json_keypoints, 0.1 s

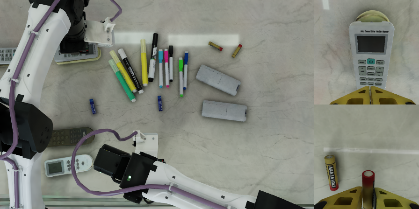R 130 34 39, -2 -1 -100, 2 -100 0, 10. L 467 223 88, 6 19 -98, -99 -10 -8, 0. Camera 151 -1 847, 20 1 -98, 0 -100 -1
{"right": {"points": [131.9, 34.3, 159.3, 129.5, 48.5, 39.3, 130.2, 18.9, 39.4]}, "left": {"points": [460.2, 199.5, 205.8, 457.0, 221.8, 87.5, 476.8, 223.7, 89.1]}}

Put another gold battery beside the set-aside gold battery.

{"right": {"points": [131.4, 40.3, 146.4, 130.2, 51.4, 26.3, 130.1, 26.2, 26.6]}, "left": {"points": [459.9, 199.6, 208.8, 458.1, 221.7, 90.4, 477.9, 223.6, 92.2]}}
